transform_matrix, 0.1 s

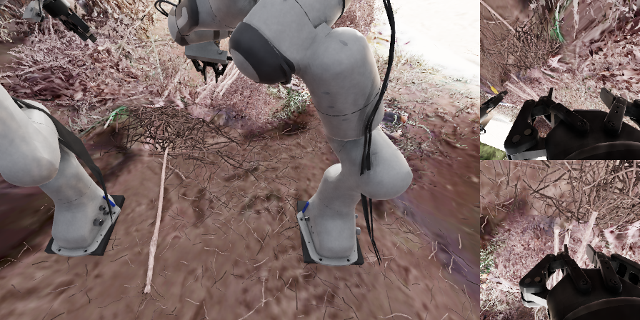R 480 20 231, 13 5 -99, 15 99 7, 40. L 539 474 347, 14 -39 -91, 62 75 -23, 88. Camera -406 -126 773, 65 3 -76, 3 -100 0
right matrix: -0.980 0.149 0.130 0.480 0.156 0.987 0.048 0.020 -0.121 0.067 -0.990 0.231; gripper: 0.040
left matrix: -0.771 0.622 0.136 0.539 0.534 0.749 -0.393 0.474 -0.346 -0.230 -0.909 0.347; gripper: 0.088

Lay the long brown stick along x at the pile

right matrix: -0.977 0.113 0.181 0.445 0.123 0.991 0.047 0.034 -0.174 0.068 -0.982 0.235
left matrix: -0.772 0.621 0.137 0.540 0.534 0.749 -0.392 0.474 -0.346 -0.229 -0.910 0.347
